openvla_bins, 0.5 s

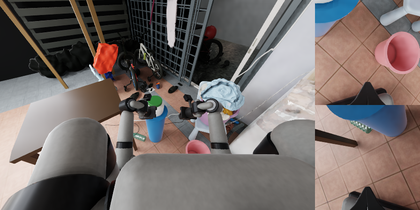R 139 68 663, -41 27 87, 91 12 39, 0. L -23 64 662, 40 27 87, 91 -11 -39, 0. Base. Camera 1246, 0 -69 -73

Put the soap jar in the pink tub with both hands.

128 128 128 128 128 128 0 128 128 128 128 128 128 0 147 131 130
